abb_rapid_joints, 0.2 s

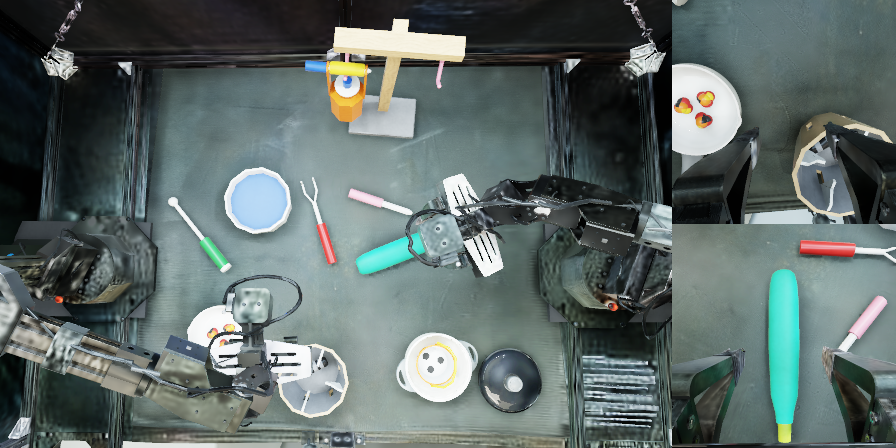R joints -23 -17 42 32 44 -63, 52 -141 133, -19 50 -85, 93 36 1, 59. L joints -24 8 11 11 75 -120, -120 118 120, 19 -2 -98, 5 -100 3, 50. Camera -3 -5 843, 11 3 -99, 1 -100 -3
T_ROB_R: MoveAbsJ [-23.0,-16.9,42.0,32.2,44.0,-62.9], vmax, fine, tool0;
T_ROB_R: g_MoveTo 58.7;
T_ROB_L: MoveAbsJ [-24.1,7.9,10.6,10.7,75.1,-120.5], vmax, fine, tool0;
T_ROB_L: g_MoveTo 49.7;

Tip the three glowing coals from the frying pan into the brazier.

T_ROB_R: g_MoveTo 59.3;
T_ROB_L: MoveAbsJ [-29.0,5.8,14.5,9.1,73.5,-122.0], vmax, fine, tool0;
T_ROB_L: g_MoveTo 50.5;
